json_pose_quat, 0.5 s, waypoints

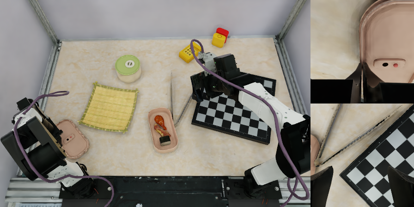R 345 -144 138, 54 39 -75, 47 -88 -11, 86. L 175 446 23, 9 8 -99, 68 -73 0, 2. Camera -160 15 960, 48 3 -88, 1 -100 -4
{"right": {"position": [0.345, -0.144, 0.138], "rotation": [0.137, -0.912, -0.208, -0.325], "gripper": 0.086}, "left": {"position": [0.175, 0.446, 0.023], "rotation": [0.020, -0.930, -0.364, -0.054], "gripper": 0.002}}

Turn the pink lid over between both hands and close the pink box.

{"right": {"position": [0.317, -0.107, 0.194], "rotation": [0.075, -0.805, -0.457, -0.372], "gripper": 0.050}, "left": {"position": [0.183, 0.447, 0.113], "rotation": [0.010, -0.935, -0.348, -0.061], "gripper": 0.000}}
